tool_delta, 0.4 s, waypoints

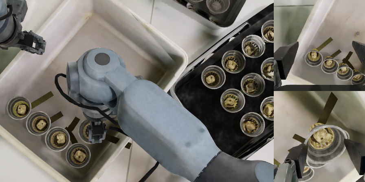R -106 1064 103, -15 96 -25, 16 -23 -96, 54. L -254 973 276, 0 100 4, 99 0 -15, 77. Camera 1189, 0 98 18, 100 0 0

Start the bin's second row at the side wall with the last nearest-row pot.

R512489559498502501490 L500500500500500500499
